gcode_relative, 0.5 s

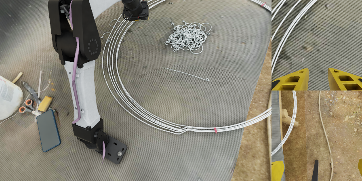R 276 -336 306, 46 0 -89, -1 -100 0, 94. L 538 390 87, 43 18 -88, 37 -93 -1, 24. Camera 53 14 568, 29 40 -87, 47 -85 -24

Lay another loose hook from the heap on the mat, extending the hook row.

T2 G91 G1 X28.3 Y-47.1 Z-0.4 A1.1 B-3.1 C4.1 S25.1
